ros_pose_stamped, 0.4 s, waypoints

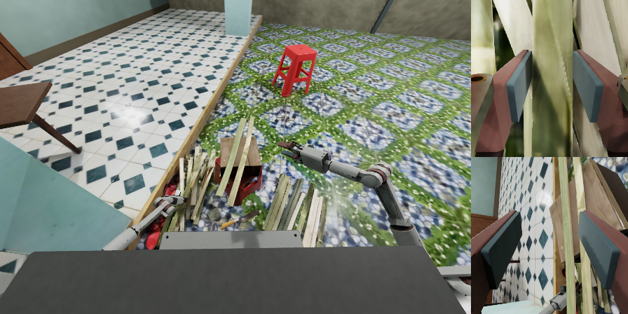R 567 -219 577, 74 54 -42, -13 -49 -86, 45. L 560 323 74, 44 -8 -89, -19 -98 0, 32. Base. Camera 117 0 1093, 61 -2 -79, -2 -100 2
right_pose: {position: {x: 0.5670, y: -0.2195, z: 0.5765}, orientation: {x: -0.802, y: 0.255, z: -0.320, w: 0.435}}
right_gripper: {position: 0.0453}
left_pose: {position: {x: 0.5604, y: 0.3226, z: 0.0741}, orientation: {x: 0.968, y: -0.094, z: 0.230, w: 0.021}}
left_gripper: {position: 0.0317}
base: {forward: 0.0000, left: 0.0000, turn_left: 0.000}

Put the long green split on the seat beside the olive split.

right_pose: {position: {x: 0.5670, y: -0.2195, z: 0.5765}, orientation: {x: -0.802, y: 0.255, z: -0.321, w: 0.434}}
right_gripper: {position: 0.0459}
left_pose: {position: {x: 0.5568, y: 0.3085, z: 0.0758}, orientation: {x: 0.968, y: -0.095, z: 0.229, w: 0.023}}
left_gripper: {position: 0.0137}
